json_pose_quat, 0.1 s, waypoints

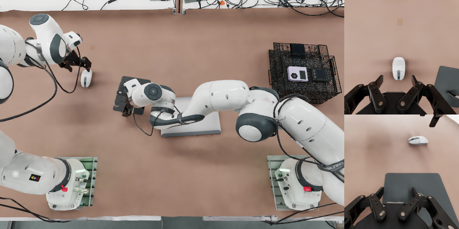R 362 294 7, 19 52 -83, 97 -23 7, 88. L 521 521 86, -1 0 -100, -1 -100 0, 88. Camera -48 35 1022, 32 1 -95, -1 -100 -1
{"right": {"position": [0.362, 0.294, 0.007], "rotation": [0.151, -0.744, -0.601, -0.248], "gripper": 0.088}, "left": {"position": [0.521, 0.521, 0.086], "rotation": [0.001, 1.000, -0.005, -0.003], "gripper": 0.088}}

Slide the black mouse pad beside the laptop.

{"right": {"position": [0.389, 0.267, -0.003], "rotation": [0.153, -0.746, -0.602, -0.241]}, "left": {"rotation": [-0.001, 1.000, -0.005, -0.002]}}
